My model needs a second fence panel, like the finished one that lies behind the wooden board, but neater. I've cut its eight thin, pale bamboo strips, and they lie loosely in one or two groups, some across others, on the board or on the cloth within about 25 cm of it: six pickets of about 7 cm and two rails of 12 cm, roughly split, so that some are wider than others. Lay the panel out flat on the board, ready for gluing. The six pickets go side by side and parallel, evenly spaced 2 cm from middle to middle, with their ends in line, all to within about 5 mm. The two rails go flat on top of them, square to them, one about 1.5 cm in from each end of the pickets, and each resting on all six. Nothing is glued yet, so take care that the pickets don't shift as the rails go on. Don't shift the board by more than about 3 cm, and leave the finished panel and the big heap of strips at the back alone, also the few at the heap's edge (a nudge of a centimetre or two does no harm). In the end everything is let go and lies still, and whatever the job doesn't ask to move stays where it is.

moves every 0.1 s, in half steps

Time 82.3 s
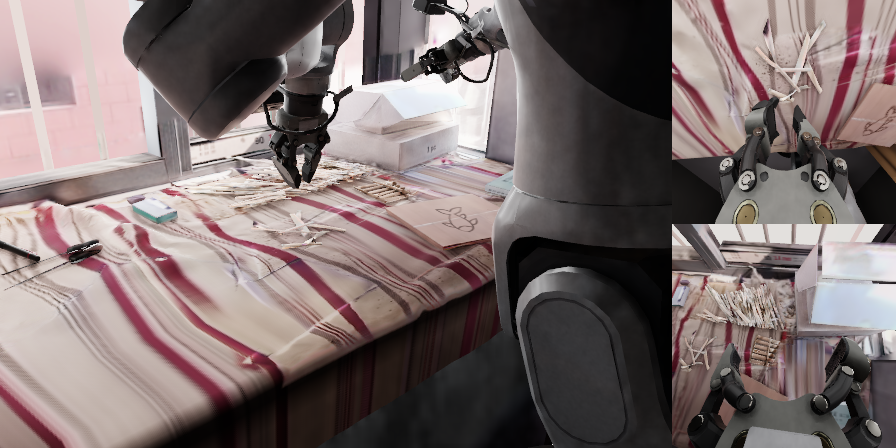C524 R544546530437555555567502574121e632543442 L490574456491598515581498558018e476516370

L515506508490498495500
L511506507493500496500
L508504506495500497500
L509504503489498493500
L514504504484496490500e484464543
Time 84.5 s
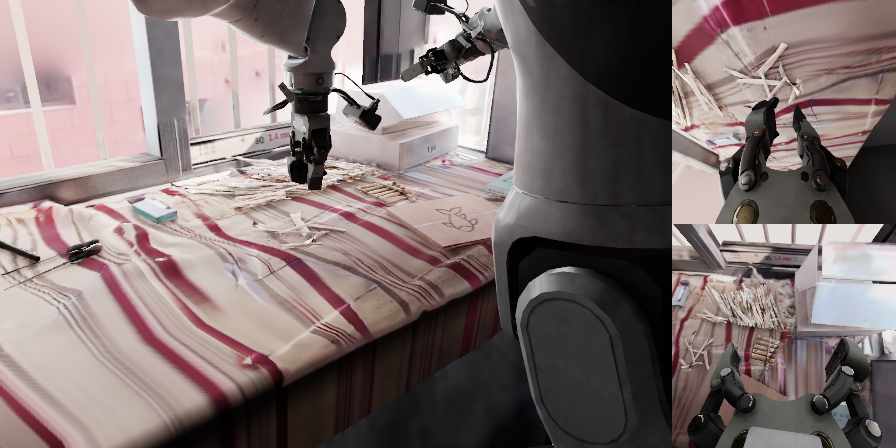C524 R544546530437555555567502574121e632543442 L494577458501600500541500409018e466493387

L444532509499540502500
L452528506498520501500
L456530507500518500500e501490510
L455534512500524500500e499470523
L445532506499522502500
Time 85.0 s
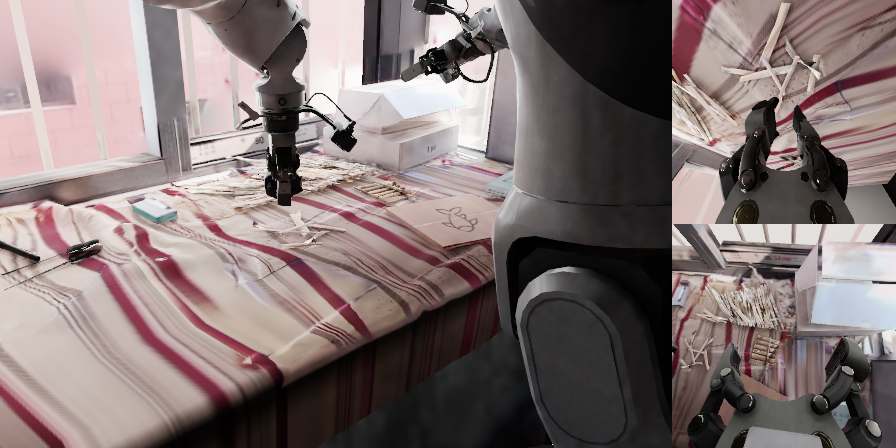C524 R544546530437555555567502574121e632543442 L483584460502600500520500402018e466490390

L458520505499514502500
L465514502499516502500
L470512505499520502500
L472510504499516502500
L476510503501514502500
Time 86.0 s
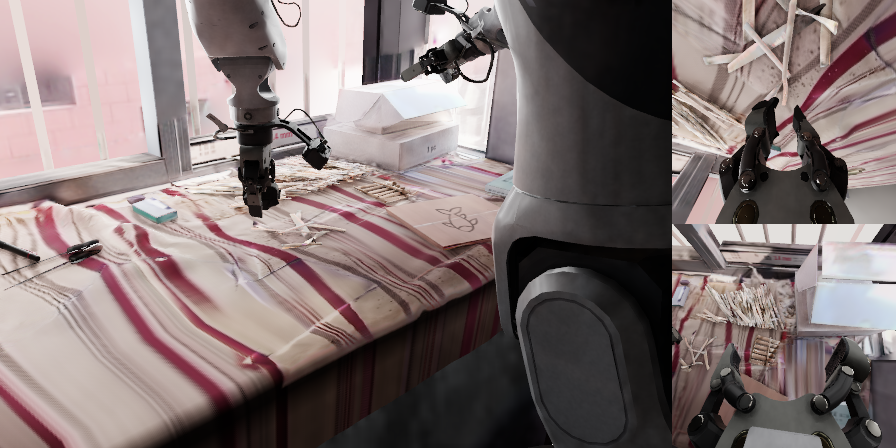C524 R544546530437555555567502574121e632543442 L472590462500600500492500400018e469480400

L490510503500518500500e515474529
L492506500500512500500e515470529
L488500495497506505500
L496500499
hold
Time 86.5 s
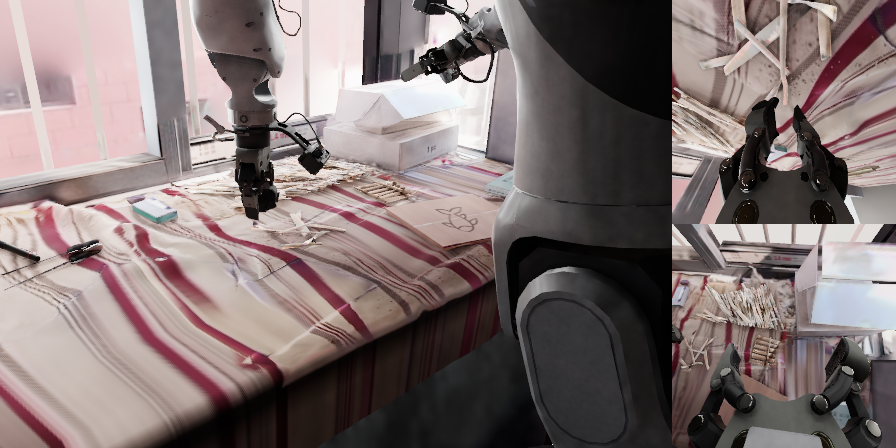C524 R544546530437555555567502574121e632543442 L471591462500600500484500401018e471476404

hold
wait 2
L499506498
L499510498
L499514498
L499510498e510492514
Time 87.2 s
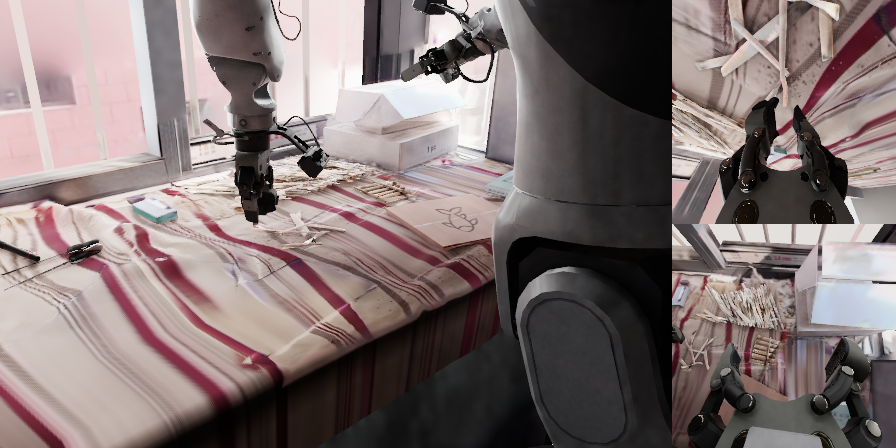C524 R544546530437555555567502574121e632543442 L471593462500600500485500401018e471477405

L499510498e512488517
L496508499
L496508499
L500510500
L500512500
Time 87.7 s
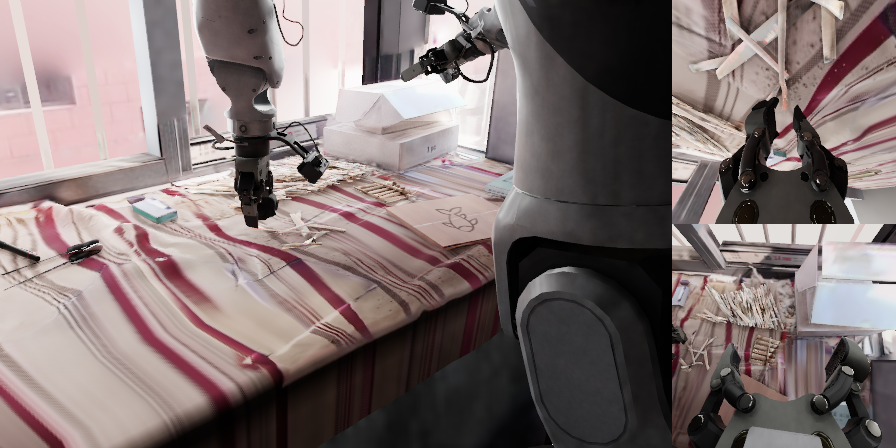C524 R544546530437555555567502574121e632543442 L471595462500600500485500401018e473477407

L502512499e511496515
L500508500e511492515
L496504499
L496504501
L500506500
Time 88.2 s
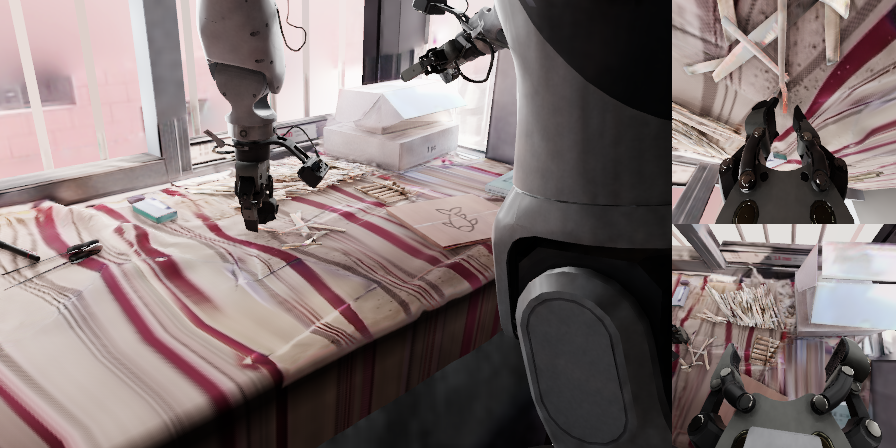C524 R544546530437555555567502574121e632543442 L470597462500600500484500401018e475477409

L502508499
L502508499
L500508500e510496512
L499508498e510496514
L496504499
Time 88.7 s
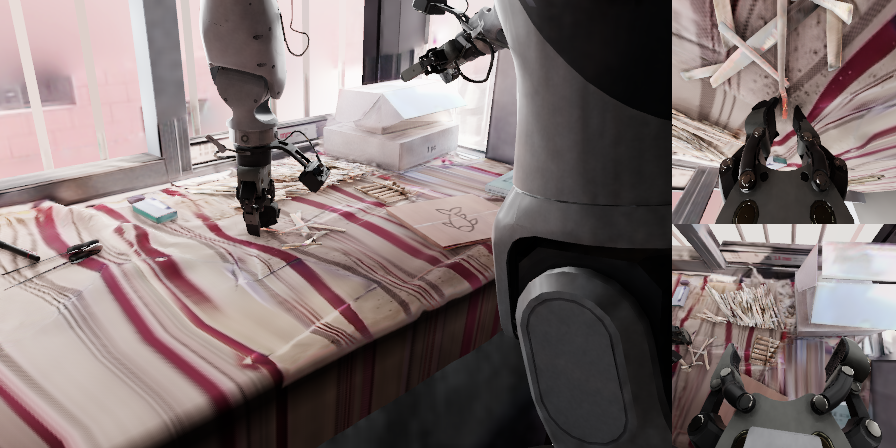C524 R544546530437555555567502574121e632543442 L471599462500600500484500401018e477477411

L500500500
L500500500
hold
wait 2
L500504500
L500508500
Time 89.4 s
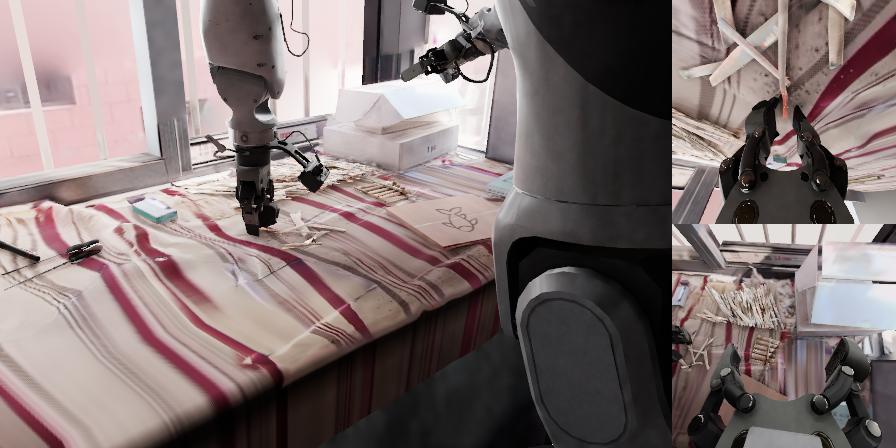C524 R544546530437555555567502574121e632543442 L471599463500600500485500401018e477477411

L500506500
L501506498
L501504496
L503504495
L503504495
L503504495
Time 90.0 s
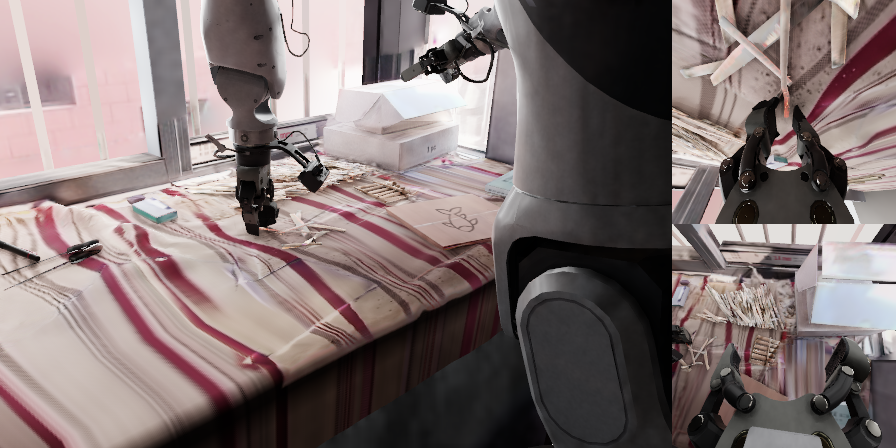C524 R544546530437555555567502574121e632543442 L471599463499600500484500401017e477477411

L503504495
L503504495
L503504495499500498483
L503504495499500498483
L499504496500500500492
L499502496
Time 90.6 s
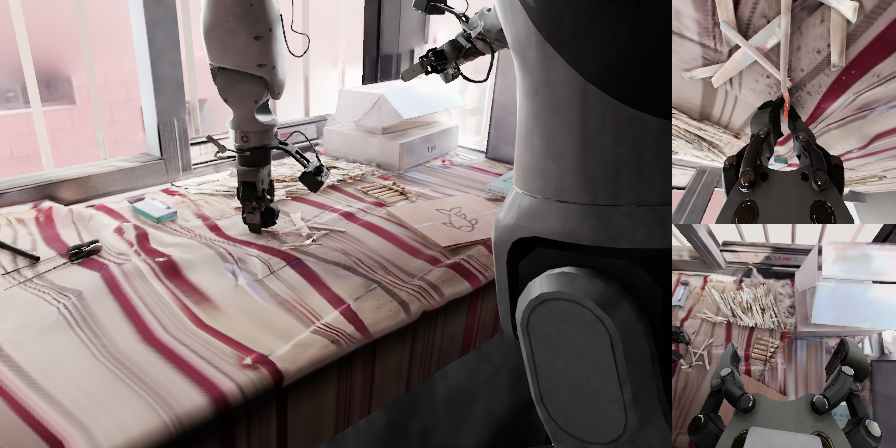C524 R544546530437555555567502574121e632543442 L471599463500600500484500401004e477477411

L499502496
L499502496
L499494496
L499484496
L498466499
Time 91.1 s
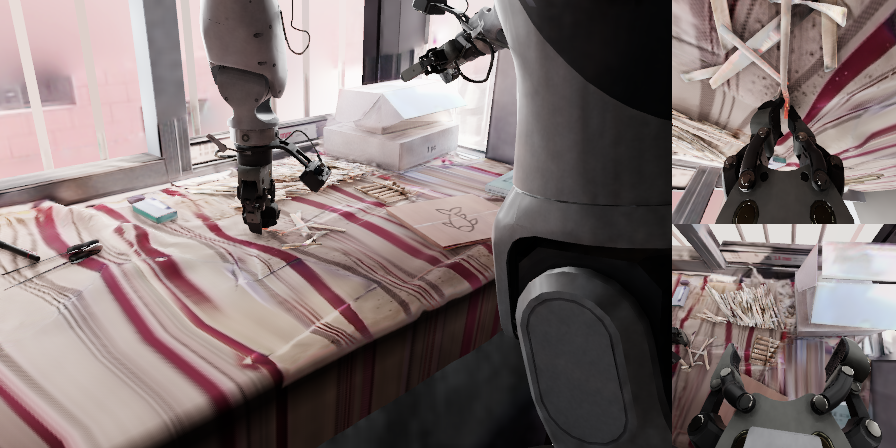C524 R544546530437555555567502574121e632543442 L471598461500600499484499401004e476476411

L495452506
L496466507
L498486507
L499498502
L499498504
L499498504
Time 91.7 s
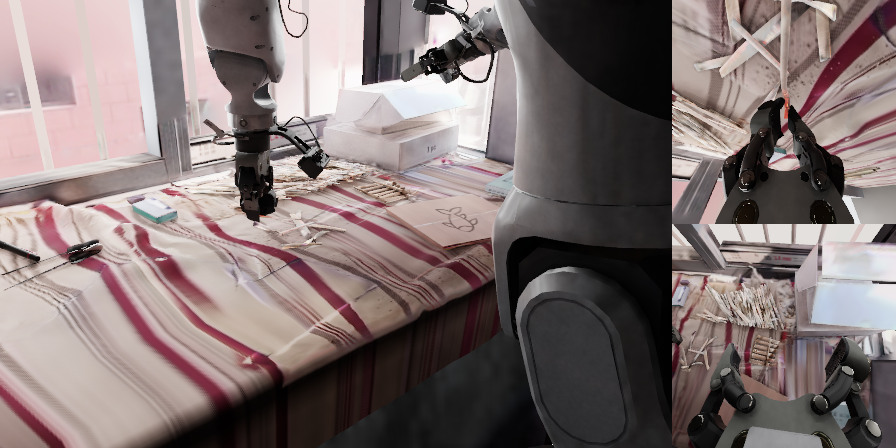C524 R544546530437555555567502574121e632543442 L471593462500600500484500401004e475471409

hold
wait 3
L519484488500502500496
L539472476500504500496
L555478468
L560490465499504498496
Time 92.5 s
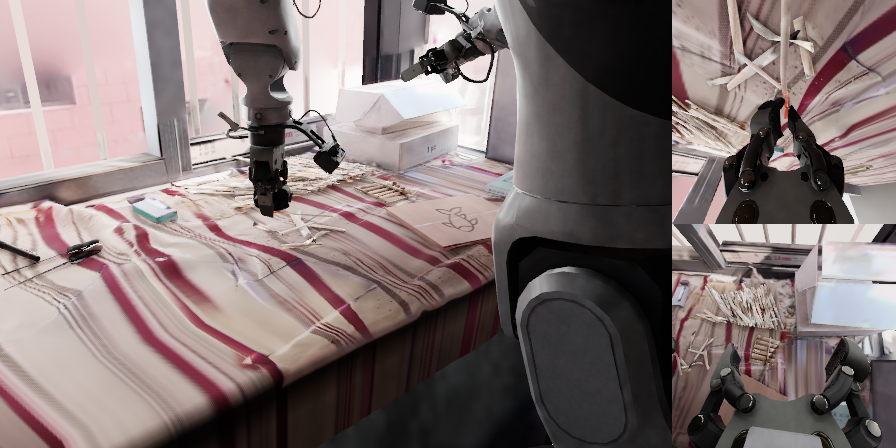C524 R544546530437555555567502574121e632543442 L479589457500600500483500402004e473466407

L553498467
L551498470500504500496
L556498466500506500496
L555500466
L549502468500504500496
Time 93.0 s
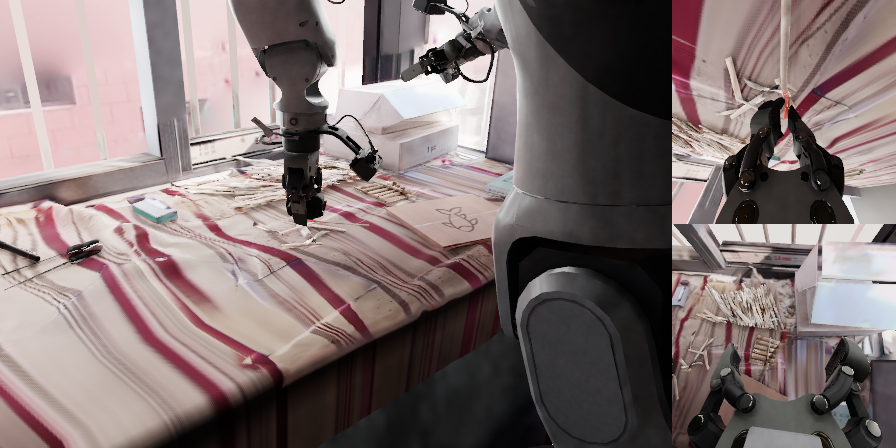C524 R544546530437555555567502574121e632543442 L492589449500600500479500402004e472464406

L548502471
L537502478
L523514487500504500496
L517524488
L517528486499504498496
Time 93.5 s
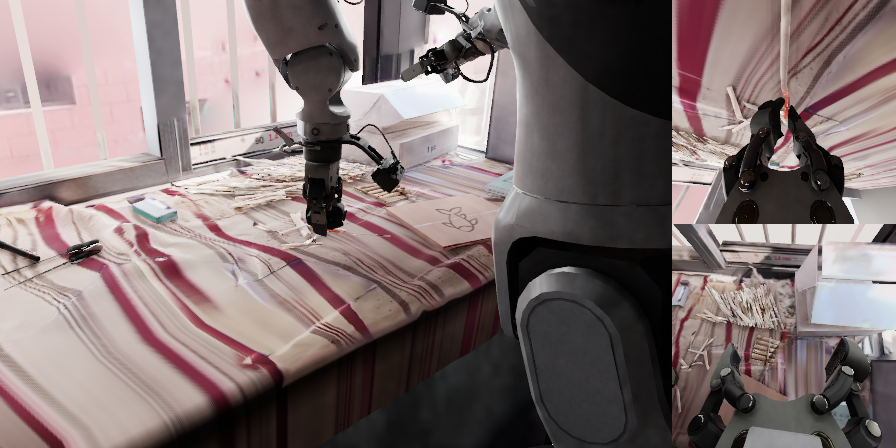C524 R544546530437555555567502574121e632543442 L500592445500600500477500403004e472466407

L513524488
L510518491
L505512494
L501510498
L499512498
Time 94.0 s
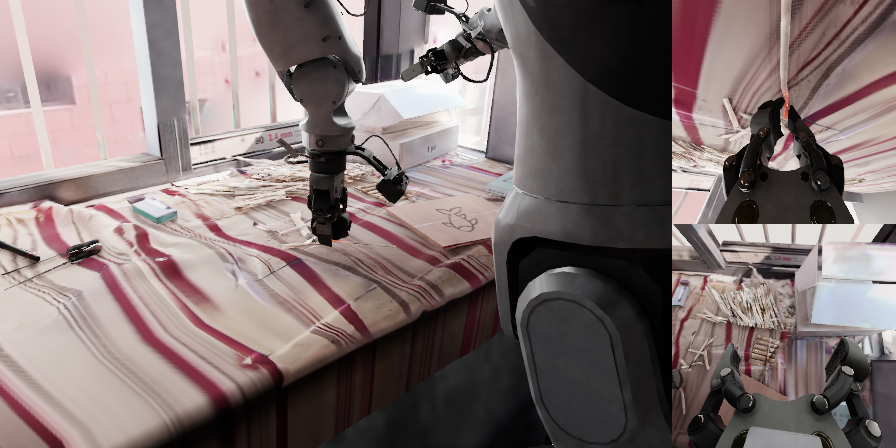C524 R544546530437555555567502574121e632543442 L501596444501600500477500403004e473469407

L499516498
L499512498
L499510498
L499512498
L499508498
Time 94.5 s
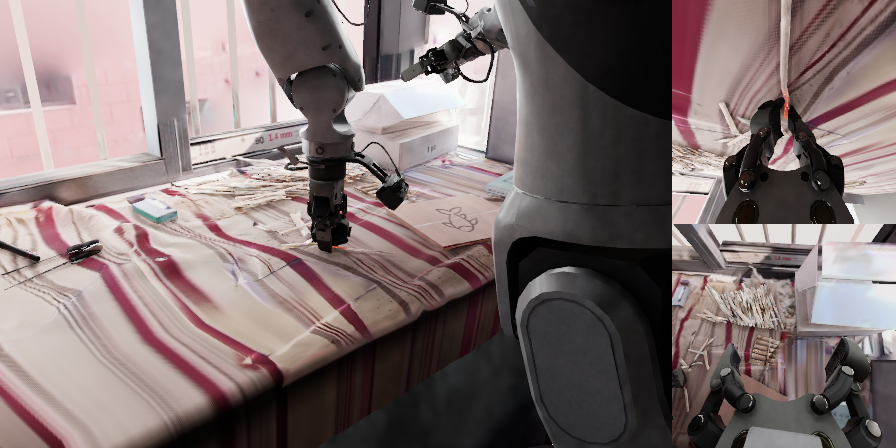C524 R544546530437555555567502574121e632543442 L501598444501600500477500403004e473471408

L499504498
hold
hold
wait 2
L499502498501502502514
L499500498501502502506
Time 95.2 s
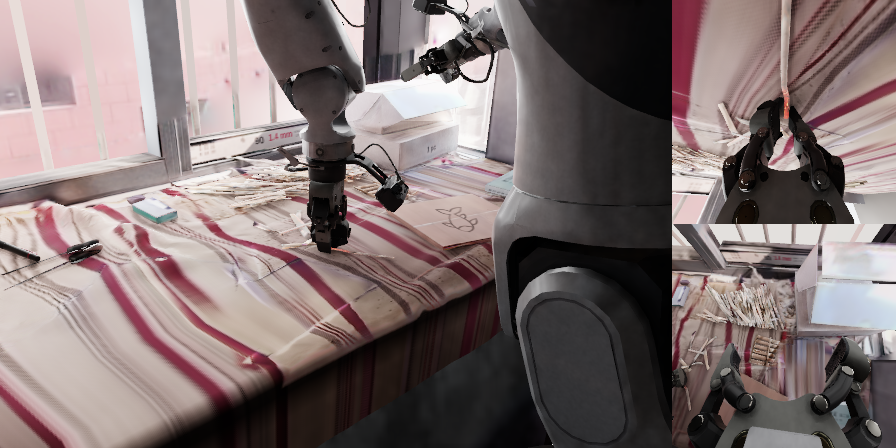C524 R544546530437555555567502574121e632543442 L501599444500600500476500403009e473471408

hold
hold
hold
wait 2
L501488502
L501476502
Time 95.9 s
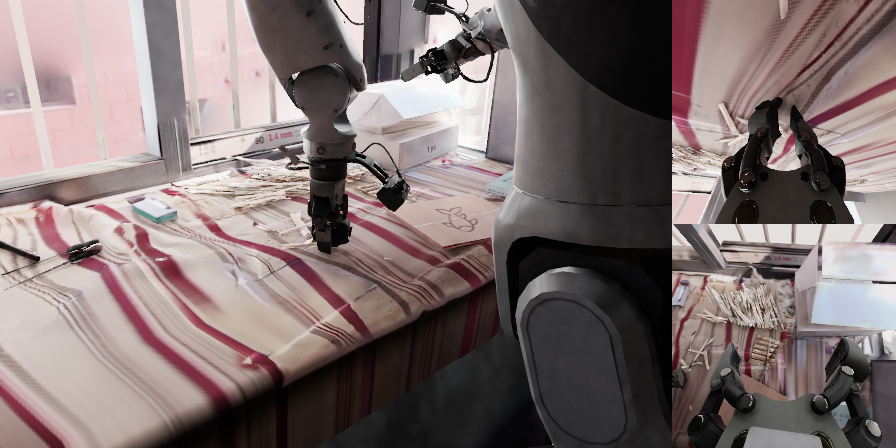C524 R544546530437555555567502574121e632543442 L501597443500600500475500403010e473471408

L501482502499480498500
L499492502499460498500
L500500500500440500500
L502500499500428500500
L484474524499444498508e478514469
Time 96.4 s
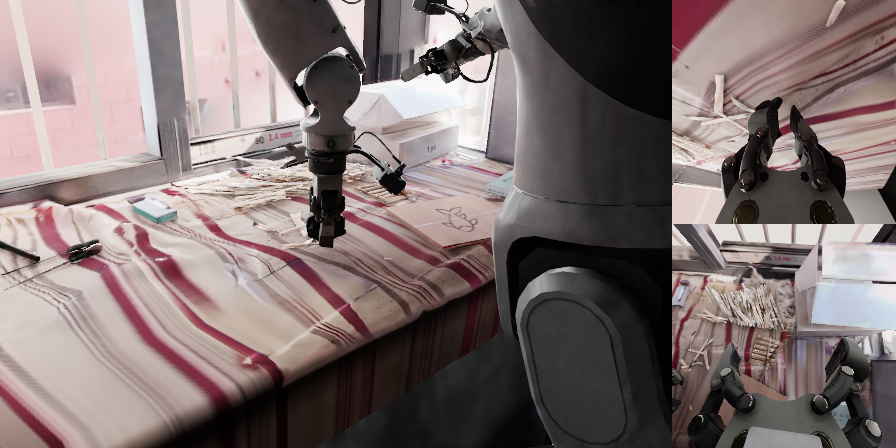C524 R544546530437555555567502574121e632543442 L501595444500600499519499402011e471472405

L467448550499464498508e482494476
L456462568504470499505
L460486560504478499500
L466500546502482499500
L482500531500488500500
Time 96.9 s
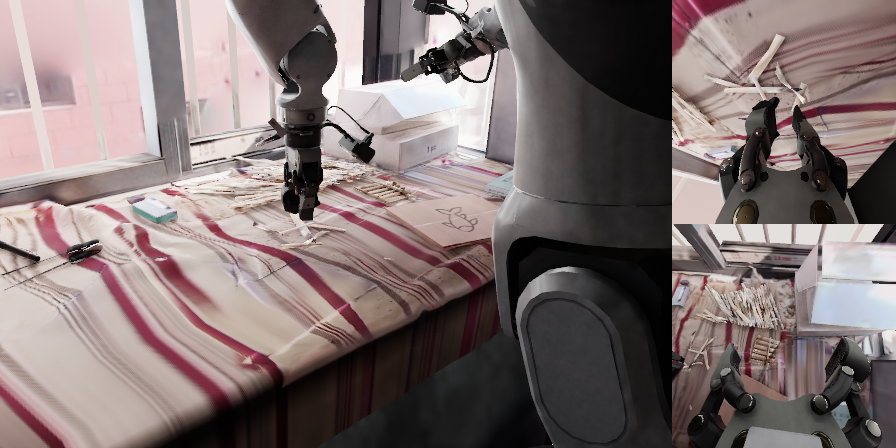C524 R544546530437555555567502574121e632543442 L491589457500600500540500408017e470472404

L486502523500488500500
L488502522499486498500
L486502521500486500500
L489502518500488500500
L494504514501492498500e501516498
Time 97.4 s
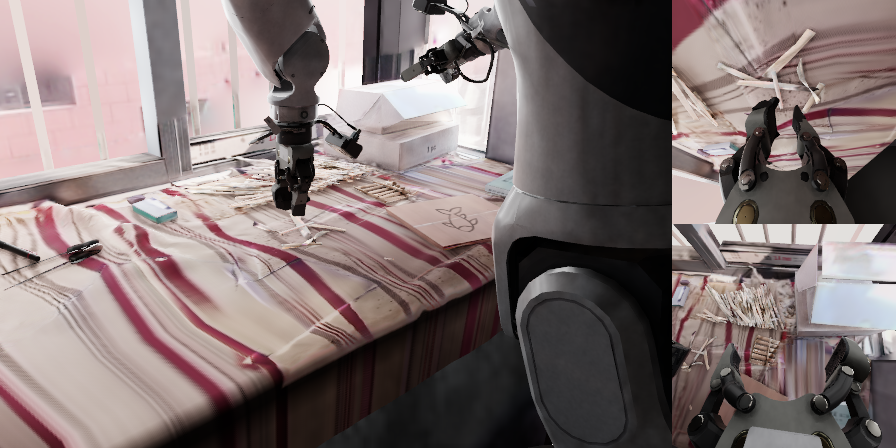C524 R544546530437555555567502574121e632543442 L488589462500600500549500413017e472474405

L497502509502494499500e499514496
L495504506500490500500
L496506507499486498500
L495508510499484498500
L497508509500484500500
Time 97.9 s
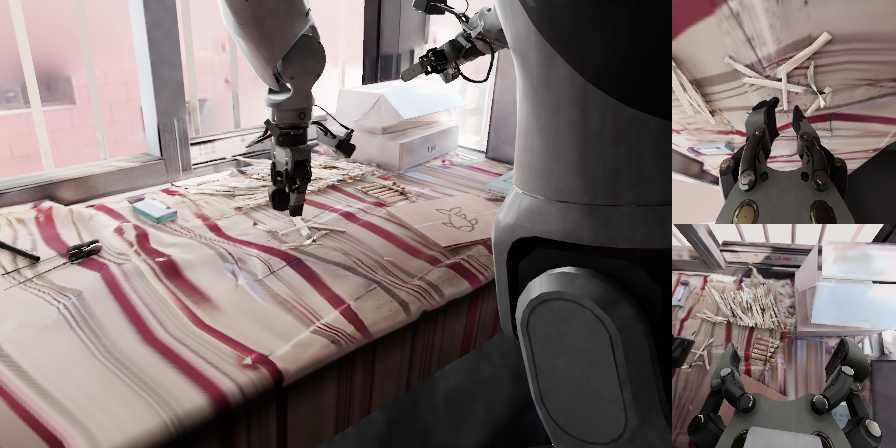C524 R544546530437555555567502574121e632543442 L486591464500600500558500418017e472477405

L500506506500492500500
L502502501
hold
hold
hold
L502514499
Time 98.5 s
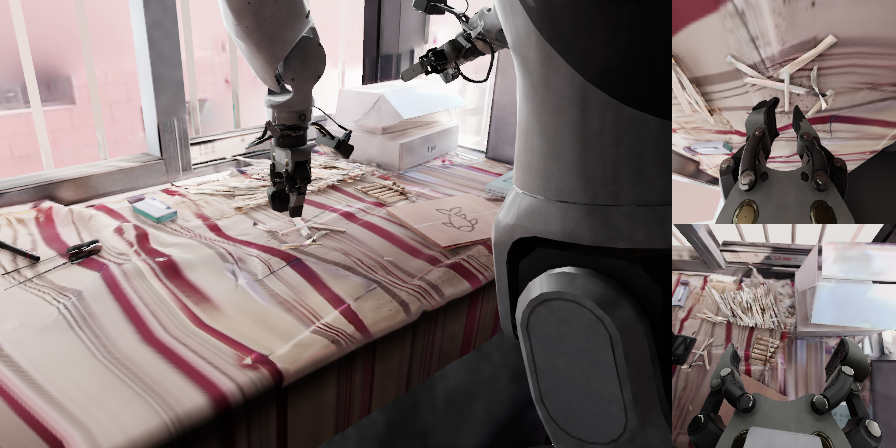C524 R544546530437555555567502574121e632543442 L486592464500600500559500420017e473478406

L503528497502504499500
L503532495
L501530496
L499522498
L501518498
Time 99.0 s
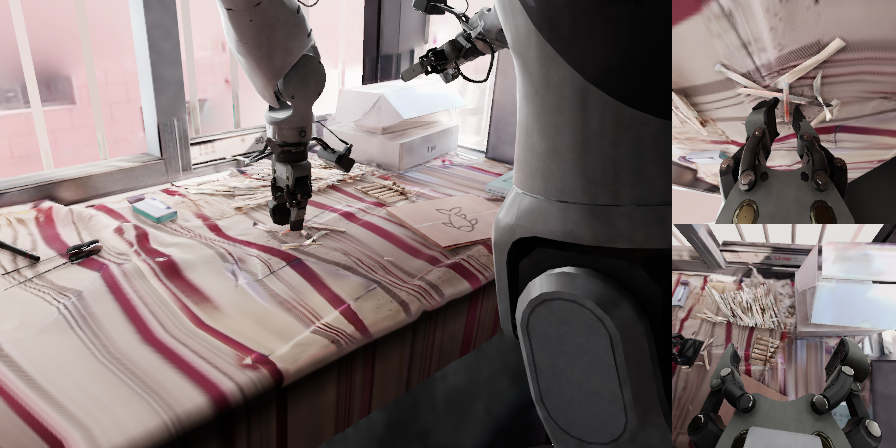C524 R544546530437555555567502574121e632543442 L487598464500600501558500419017e474482407

L499512498
L499510498
L499506498
L501506498
L501506498498500501482
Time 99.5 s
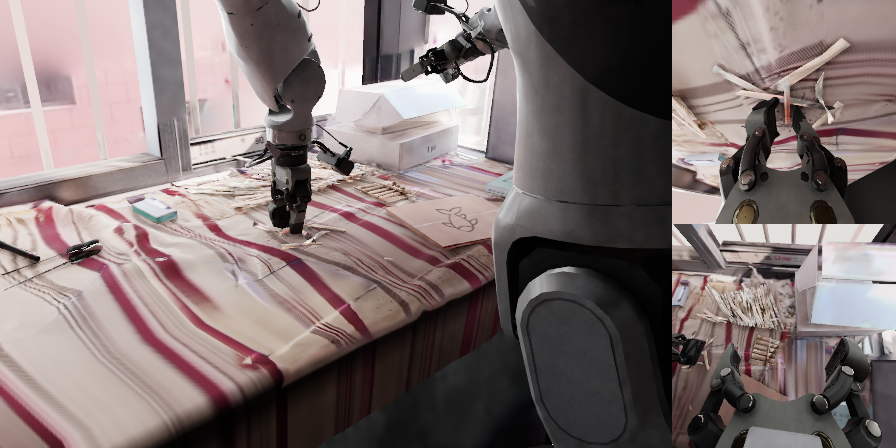C524 R544546530437555555567502574121e632543442 L486599464500600501558501419012e474483407

L501506498498500501483
L503504495498500499492
L503504495
L503504497
L503504497
L503494497
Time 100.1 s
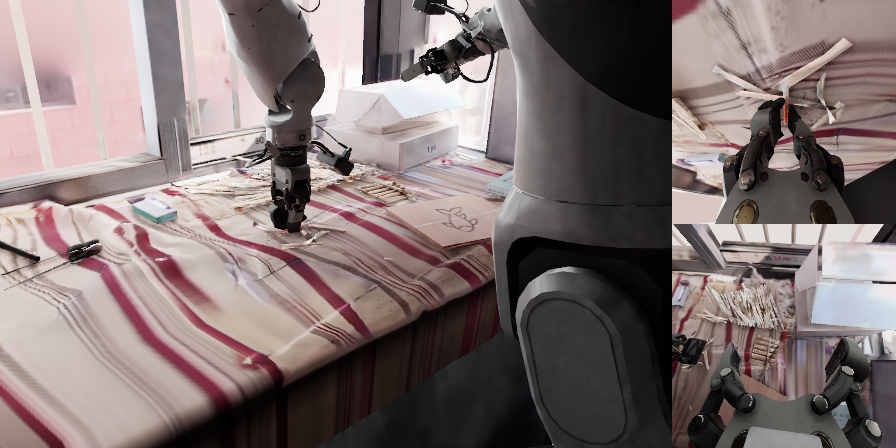C524 R544546530437555555567502574121e632543442 L486599464500600500558500419004e475483407

L503486497
L499468498
L494454502
L495468506e485486486
L497488505e493500490
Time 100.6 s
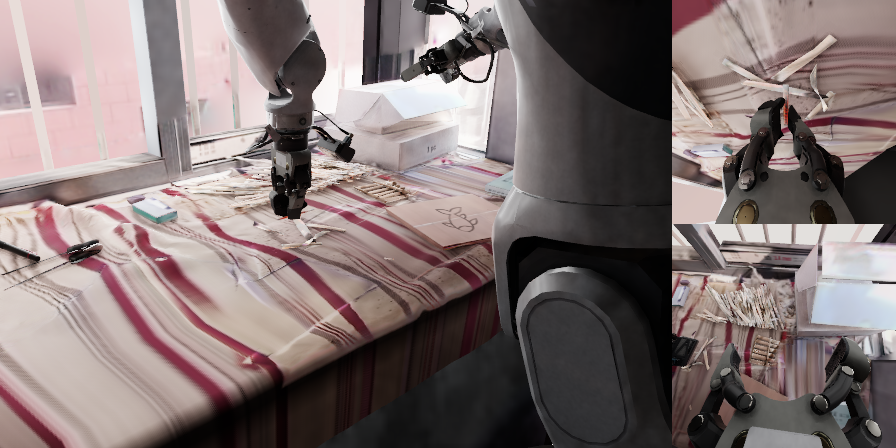C524 R544546530437555555567502574121e632543442 L487593464500600500558500418004e472479406

hold
hold
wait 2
L525486499500502500496
L551472497500506500496
L546476499
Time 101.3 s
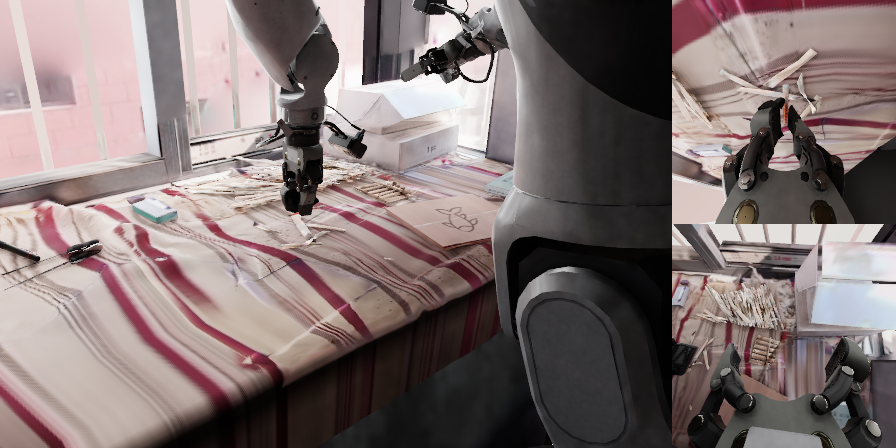C524 R544546530437555555567502574121e632543442 L492590463501600499556499417004e472478406

L548490500
L562498498500504500496
L580498496502508499496
L553500496
L553500494e508516506
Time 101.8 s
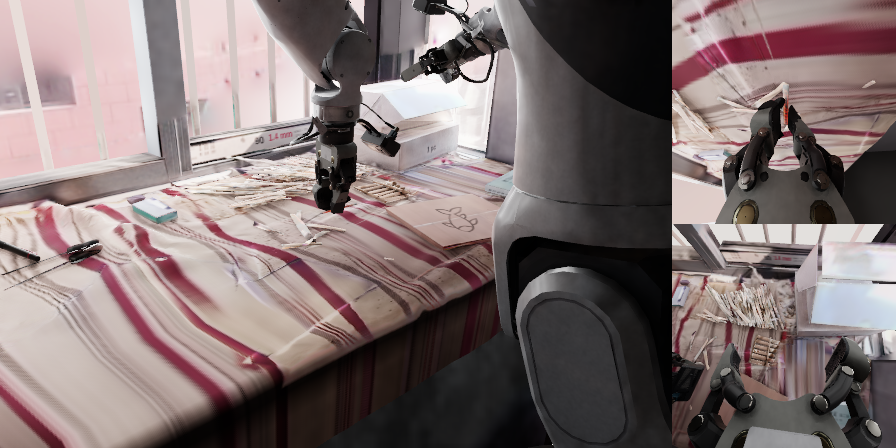C524 R544546530437555555567502574121e632543442 L505589462500600501554501416004e474478408

L563500495500504500496e514520510
L584500495499506496496
L556500498
L551500497500504500496
L563500495500504500496
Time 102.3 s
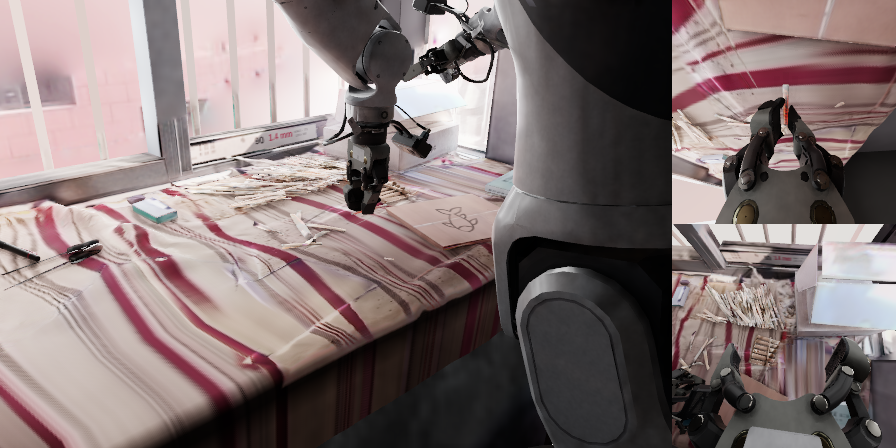C524 R544546530437555555567502574121e632543442 L520589461500600500552501414004e478482411

L584500493499506498496
L553500496
L553500494499504498496
L563498495500504500496
L582498494499506498496e535528519
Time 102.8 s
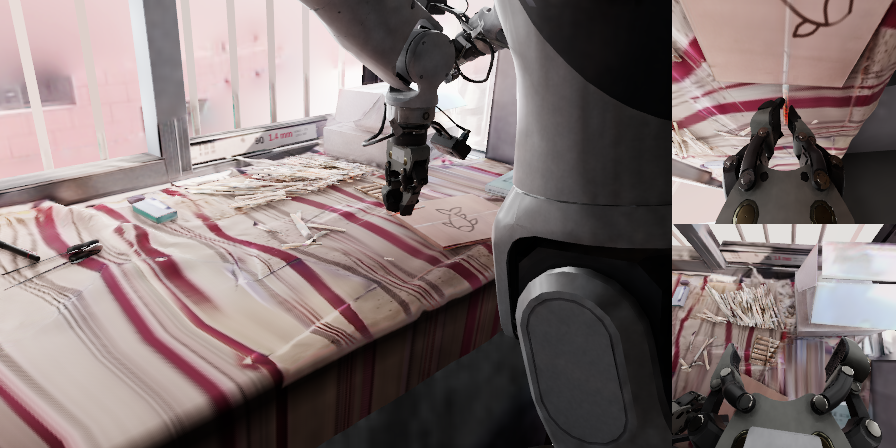C524 R544546530437555555567502574121e632543442 L535589460500600500549500413004e485484416

L555500496e522524510
L553502496499504498496
L556500498500506500496
L561500496500506500496
L543510497500504500496
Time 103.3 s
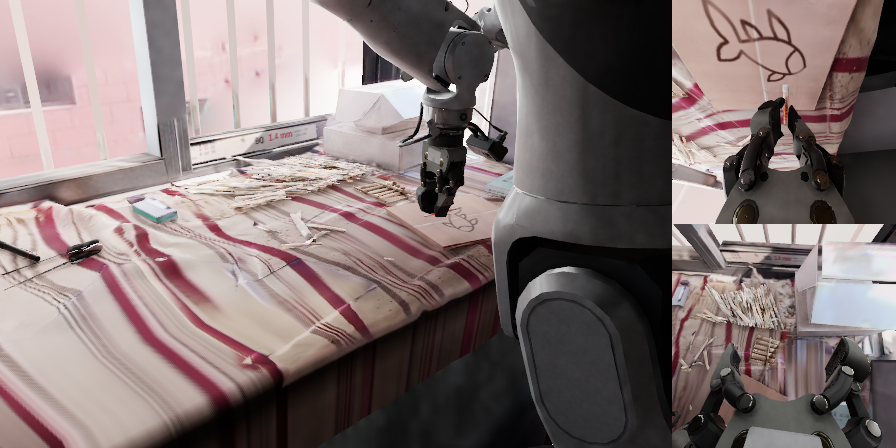C524 R544546530437555555567502574121e632543442 L549589459500600500545500411004e492489420

L532516496
L524518497500504500496
L520516498
L514510498e510520497
L506512498e504522493
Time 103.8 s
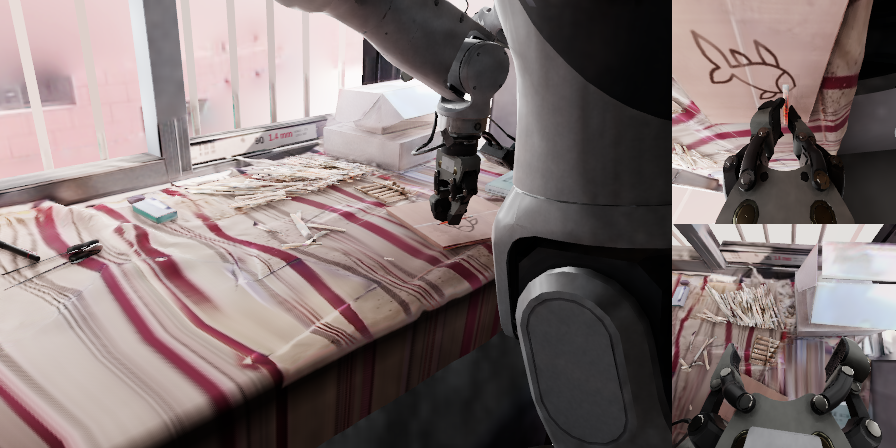C524 R544546530437555555567502574121e632543442 L554593459500600500543500410004e496492421

L504514499
L500514500
L500510500
L502508499
L502510499
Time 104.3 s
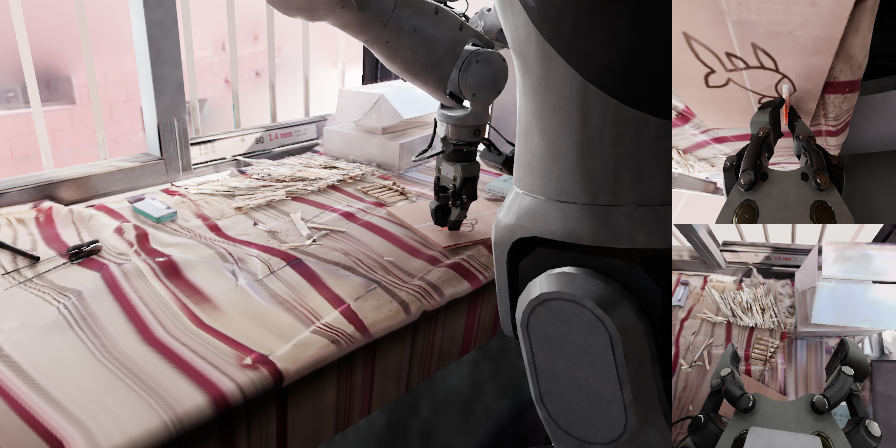C524 R544546530437555555567502574121e632543442 L554595459500600500544500410004e496495420

L502510499
L501508498
Le500512494
Le500512494
hold
